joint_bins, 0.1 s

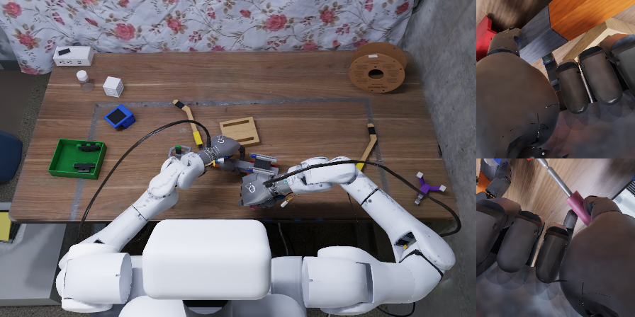R joints -44 -61 -29 -122 -60 56 21, 344 -82 74, 27 -4 -96, -25 -97 -3, 12, tips -49 -153 231, -48 -174 232, -23 -145 131, -4 -146 130, 13 -153 123. L joints 45 31 41 -108 53 8 -27, 493 -36 47, -5 -25 -97, 98 -19 0, 26, tips -59 155 217, -60 191 217, -29 158 121, -10 158 117, 5 162 110. Camera -166 -42 1252, 50 1 -87, 1 -100 0

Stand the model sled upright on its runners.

130 129 127 130 128 129 128 0 128 128 128 128 128 128 128 128 128 128 128 128 128 128 128 128 128 128 128 128 128 128 0 128 128 128 128 128 128 128 128 128 128 128 128 128 128 128
